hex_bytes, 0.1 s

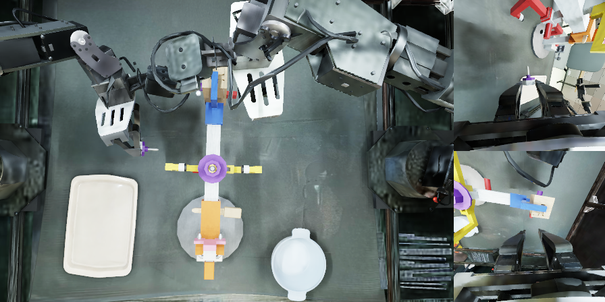R 58 463 141, -4 100 -1, -14 1 99, 27. L -144 570 49, 25 76 -60, 15 -65 -75, 27. Camera 699, 5 100 7, 100 -5 0

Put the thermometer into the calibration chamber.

8008008008008008009858887B67907B586B83FFFF
